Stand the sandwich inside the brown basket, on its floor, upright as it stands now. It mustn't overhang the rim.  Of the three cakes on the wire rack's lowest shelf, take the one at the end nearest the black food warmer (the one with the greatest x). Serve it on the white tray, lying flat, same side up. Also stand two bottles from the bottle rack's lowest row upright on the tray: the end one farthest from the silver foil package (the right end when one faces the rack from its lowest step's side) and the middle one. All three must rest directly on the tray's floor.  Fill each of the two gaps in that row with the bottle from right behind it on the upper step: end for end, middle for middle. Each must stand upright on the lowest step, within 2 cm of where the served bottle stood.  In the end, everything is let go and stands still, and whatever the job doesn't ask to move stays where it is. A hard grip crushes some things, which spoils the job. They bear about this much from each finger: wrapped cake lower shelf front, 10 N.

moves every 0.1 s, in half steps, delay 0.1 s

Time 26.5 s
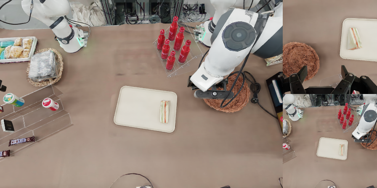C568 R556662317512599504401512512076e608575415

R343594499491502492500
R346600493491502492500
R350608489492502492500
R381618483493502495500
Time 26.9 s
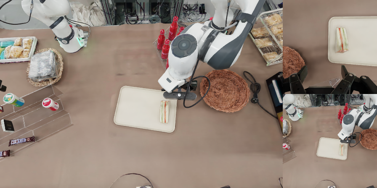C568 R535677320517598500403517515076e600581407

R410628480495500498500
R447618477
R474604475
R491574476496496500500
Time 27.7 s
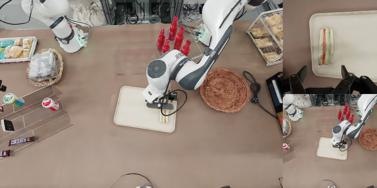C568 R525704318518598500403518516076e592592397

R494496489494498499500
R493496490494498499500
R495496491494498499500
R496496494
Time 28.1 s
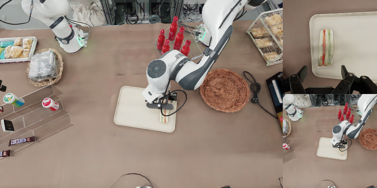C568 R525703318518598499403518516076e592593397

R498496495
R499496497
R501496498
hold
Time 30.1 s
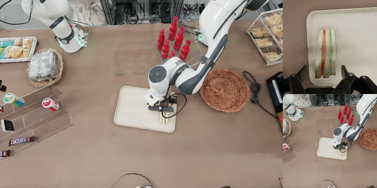C568 R527716318519598497403519515076e591596394

R500530500
R497520501
R497514501500500500460
R497512501500500500460
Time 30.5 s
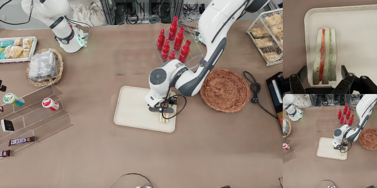C568 R528720318519598497403519515074e591597393

R497512501500500500460
R498510499500498500460
R498506499500498500460
R498502499500500500460
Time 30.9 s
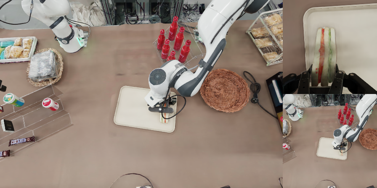C568 R528721318519598497403520515040e590598393

R498502499502500501463
R498502499502500501463
R502466501502500501463
R507430503
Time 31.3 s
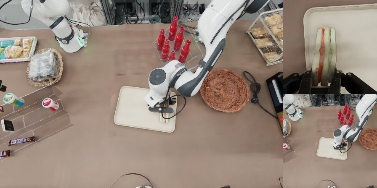C568 R528721318519598497403520515037e591597394

R517384505
R527344512
R568340530
R604352546504504500490
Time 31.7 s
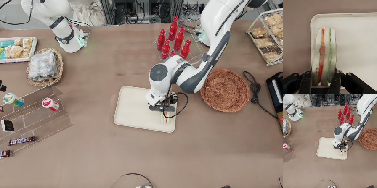C568 R529706316519598495403520512037e594591398

R652400567506504501490
R683444585506504501490
R699472594506504501490
R701486599505506502490
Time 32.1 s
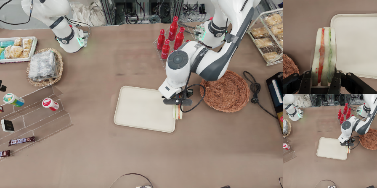C568 R550695321520598496403520512037e603579409

R699488599504506502490
R697486598501506503490
R694484594
R693484594
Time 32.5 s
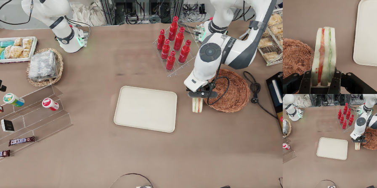C568 R575696329520598498403520513036e612571421

R691484593
R686484593
R674494587
R661506582
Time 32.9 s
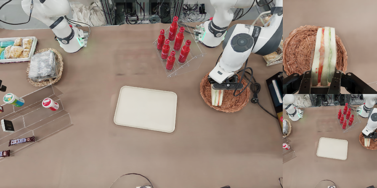C568 R607695340520598498403520513036e618567437

R615540566
R576570551
R539584535500506500490
R520586524503506499490
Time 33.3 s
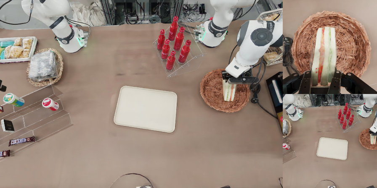C568 R621701346519598497403519512036e621566442

R510574511
R508562506
R507548503
R508538501
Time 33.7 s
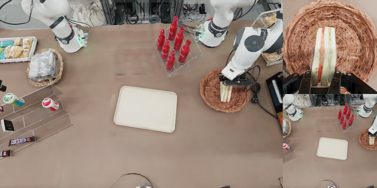C568 R622712348518598497403519515036e621567435

R508522501
R508510501
R508504501
R508504501
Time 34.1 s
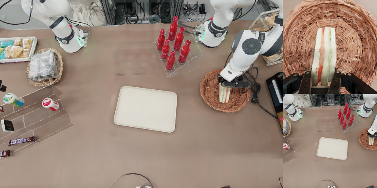C568 R622716348519598498403519515036e621567431

R508504501
R506504501
R505502502
R503502503
hold
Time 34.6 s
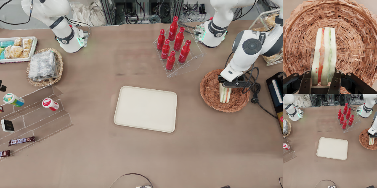C568 R623716348519598497403519514036e621567431

hold
hold
hold
hold
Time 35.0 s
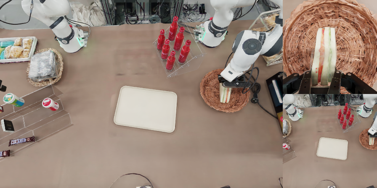C568 R623716348519598497403519514037e621567431

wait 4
R499502502500500500539
R499500502500500500539
R499500502500500500539
R498498499500500500531
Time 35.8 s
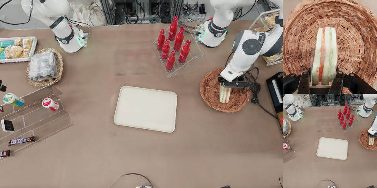C568 R623717349519598498403519515053e621567431

R495458498497500501522
R489420495497500501514
R491366505500506500505
R494322515503512499500
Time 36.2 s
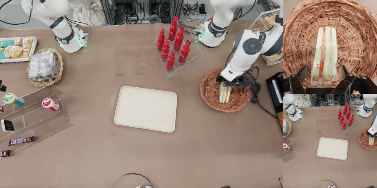C568 R623714349519598499403519513076e621567434

R533350545509532500500
R568398574515548500500
R600464596523558502500
R616512610527562503500
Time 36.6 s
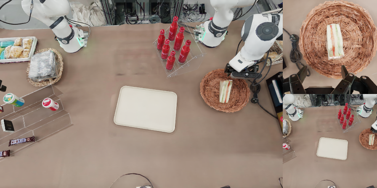C568 R629695353522598501406521527076e621565451

R625536612528566501500
R626542610528568501500
R625542603528570501500
R621540597525570502500
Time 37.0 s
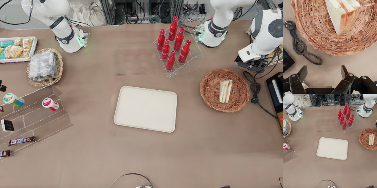C568 R652701372525596511421514560076e623566458

R625542594523568502500
R630544592523566503500
R633548585519558502500
R634550577519552502500
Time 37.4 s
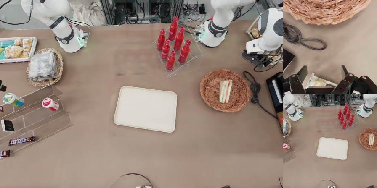C568 R670707384530594514441507580076e625566458

R632554563515542500500
R631554551514534498500
R619552537510524498500
R611546525508518497500
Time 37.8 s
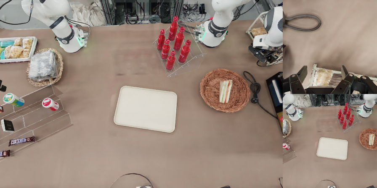C568 R691715397536592514458502591076e630566451

R591536512507514499500
R574528506505512498500
R551518498503508499500
R533508495503506499500
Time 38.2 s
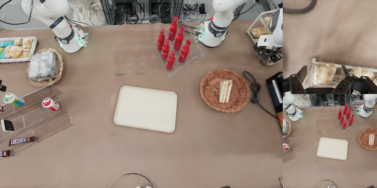C568 R700719399537592515462500592076e635566443

R521502492
R517498492
R515496491
R513496490
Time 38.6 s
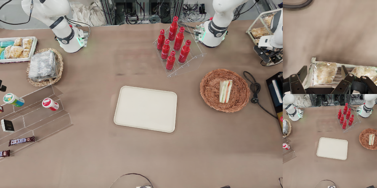C568 R702720400537591516462499593076e637567441

R512498492
R507500494
R503500497
hold
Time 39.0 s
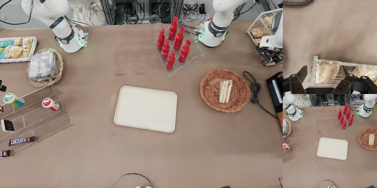C568 R704720399538591515463500593076e637567440

hold
hold
hold
hold
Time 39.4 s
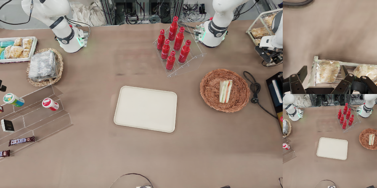C568 R704720398538591515464500593076e638567440

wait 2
R505510513500510500500
R511520525500520500500
R514530528500522500500
R511538529497514501500
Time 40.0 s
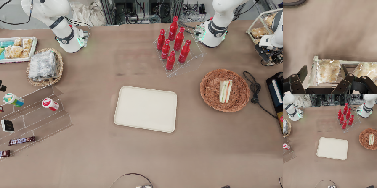C568 R705721400540591513471499596076e639567439

R506538520497506501500
R507534510
R506524501
R505516498
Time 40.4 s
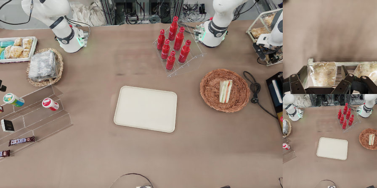C568 R706725403540591511477499597076e642569436

R503510497
R501506498496496500500
R501504498496496500480
R501502498496494500480
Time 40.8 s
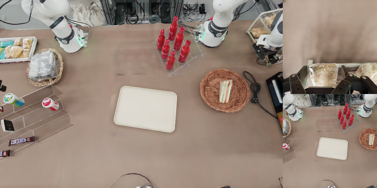C568 R706726403539591511477498597074e643569434

R500502500498496499483
R502502501498496499493
hold
hold
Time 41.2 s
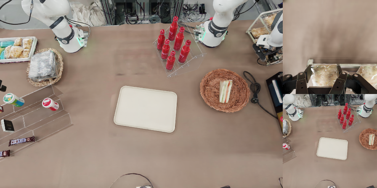C568 R707727403539591510475500597056e644569434

hold
hold
hold
hold
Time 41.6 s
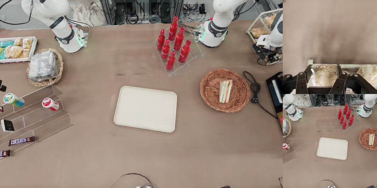C568 R707727403539591510475500597056e644570434

hold
R490500509
R482500516
R482500516
R475500517
R470498518
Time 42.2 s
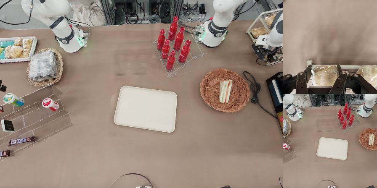C568 R706727403540591510476500597056e644570434

R469498517
R469496517
R468492512
R467490510
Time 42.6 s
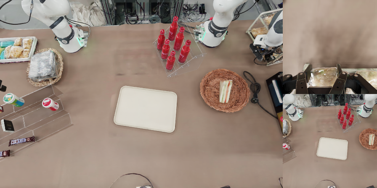C568 R703729405539592510475499597056e644570434

R470488509
R476488509
R483486508
R488486508
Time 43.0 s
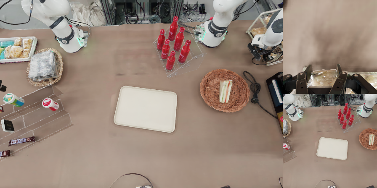C568 R700729405538592510475500597056e643569434

R490486507
R491486505
R493486506
R493486506
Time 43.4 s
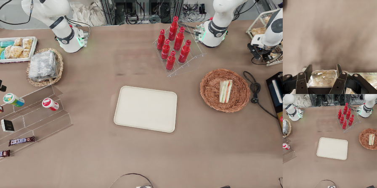C568 R700729406538592510475500597056e643569435

R494490504
R496492500
hold
hold
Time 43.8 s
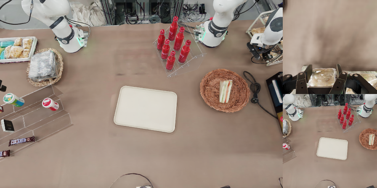C568 R699727406540591510475501597056e641568438

hold
R502506501
R502506501
R504506502
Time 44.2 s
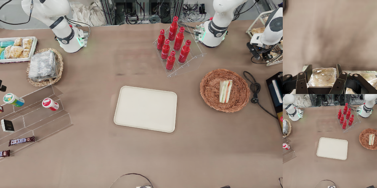C568 R699727406540591510475500597056e640568438

R504506502
R504506502
R504504502
R504504502
R504502500
R503502497
R503500497
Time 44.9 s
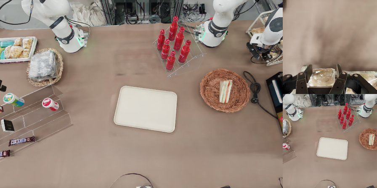C568 R699727407540591510475500597056e641568438

R502500496
hold
hold
hold
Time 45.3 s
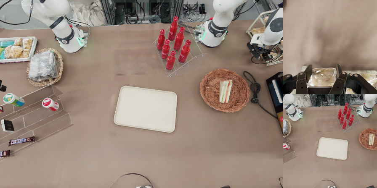C568 R699727406540591510475500597056e641568438

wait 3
R498500499500500500520
R498500499500502500520
R498500499500502500517
R498500499500500500508
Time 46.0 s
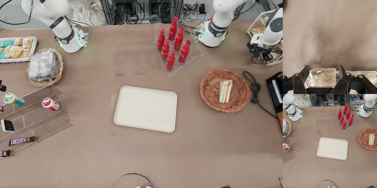C568 R699727406540591510475500597076e641568438

R518496504502500495500
R537494505503500488500
R551492507505500483500
R559492511505500478500
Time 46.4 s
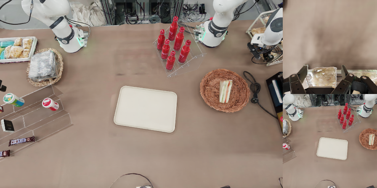C568 R701727406541591510476500597076e641568437

R551494509504498480500
R545496507503496484500
R540496504502496486500
R533496504502496486500
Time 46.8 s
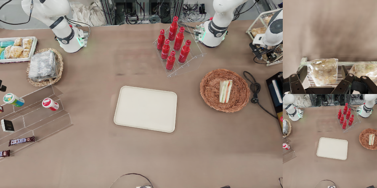C568 R707726407547588512477499597076e642569436

R525498502500498489500
R517498501500498491500
R511498500500498491500
R511498500499498493500
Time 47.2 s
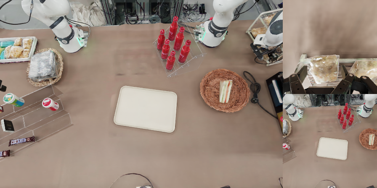C568 R709726408549586513477499597076e643569434

R509496500499498493479
R509496500499496493479
R507498499501496494482
R505498498500498496491
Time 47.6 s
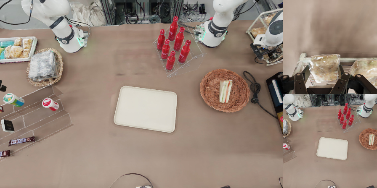C568 R710725408551585513475500597055e643569434

hold
hold
hold
hold
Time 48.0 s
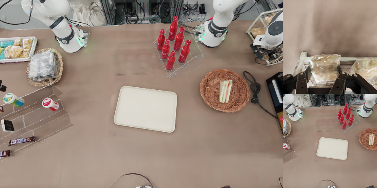C568 R711725408552585513475500597055e643569434

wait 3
R496494500
R493486501
R489482500
R487476501
R488478501
R487480505
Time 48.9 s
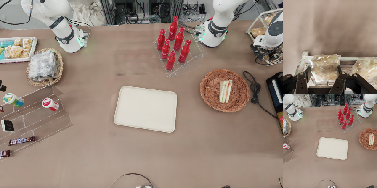C568 R711725407552584513475500597055e643569434

R486484507
R485486509
R485488509
R485488509
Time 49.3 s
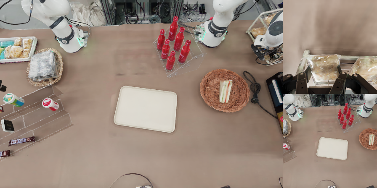C568 R711724406552584513474501597055e642569436

R489488506
R491490505
R497494503
hold
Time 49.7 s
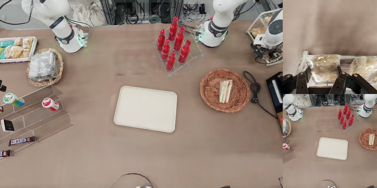C568 R709723407552585513475500597055e640568438

R503502503
R503504503
R503504503
R503504503
R504504502
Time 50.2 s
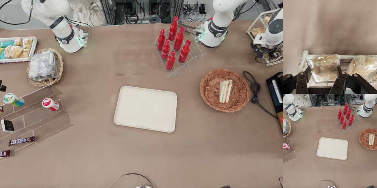C568 R709722407552585513475500597055e640568439

R502504501
R503504499
R501504498
R501504498
R478502490500496500500
R453500482500492500500
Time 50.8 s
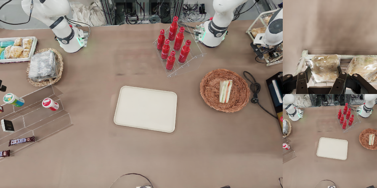C568 R709722408551585513475500597055e640568439

R427498472500488500500
R409492464501488498500
R397472457500490496500
R389454453500490496500
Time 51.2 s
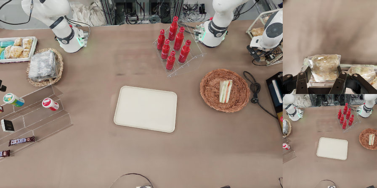C568 R700724404549586517468499595055e637567439

R384420447498494495500
R381394443
R375378436498502495500
R370374434495504496500
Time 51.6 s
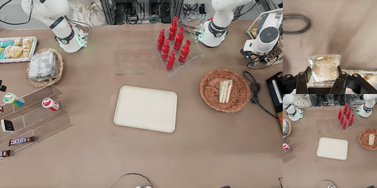C568 R682714394548585521463498593055e628566449

R360388425495506496500
R354404420497506497500
R350418410499506497500
R350428399500506496500
